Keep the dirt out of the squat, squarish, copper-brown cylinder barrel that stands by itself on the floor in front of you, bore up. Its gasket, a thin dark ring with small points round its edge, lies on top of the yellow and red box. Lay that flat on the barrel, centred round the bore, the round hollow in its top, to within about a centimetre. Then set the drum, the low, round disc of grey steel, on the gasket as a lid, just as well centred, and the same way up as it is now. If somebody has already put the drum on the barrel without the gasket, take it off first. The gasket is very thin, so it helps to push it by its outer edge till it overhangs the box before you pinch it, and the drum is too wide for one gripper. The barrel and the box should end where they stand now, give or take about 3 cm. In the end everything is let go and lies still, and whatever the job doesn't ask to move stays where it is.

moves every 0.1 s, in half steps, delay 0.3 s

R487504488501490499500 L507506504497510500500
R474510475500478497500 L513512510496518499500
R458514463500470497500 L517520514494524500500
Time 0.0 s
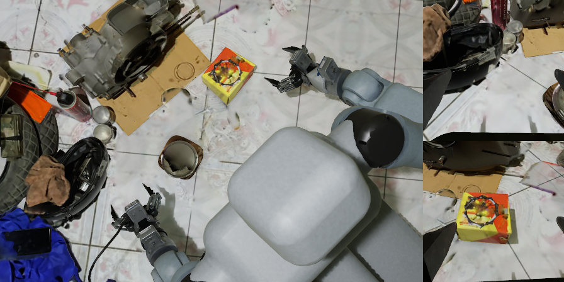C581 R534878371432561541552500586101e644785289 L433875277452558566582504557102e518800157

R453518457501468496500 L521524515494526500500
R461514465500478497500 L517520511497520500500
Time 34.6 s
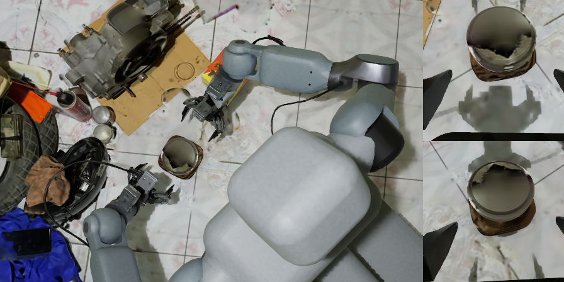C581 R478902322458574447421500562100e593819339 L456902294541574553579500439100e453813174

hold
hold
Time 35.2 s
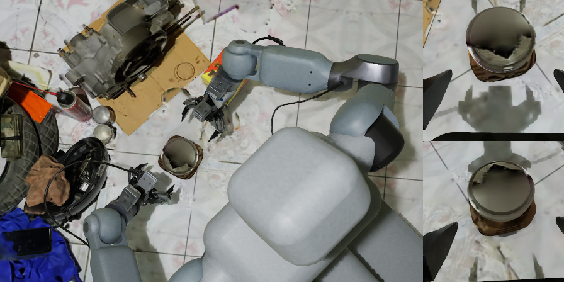C581 R478902322458574447421500562100e593819339 L456902294541574553579500439100e453813174

hold
hold
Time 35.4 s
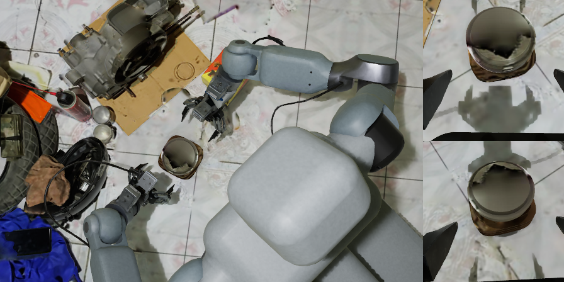C581 R478902322458574447421500562100e593819339 L456902294541574553579500439100e453813174

done
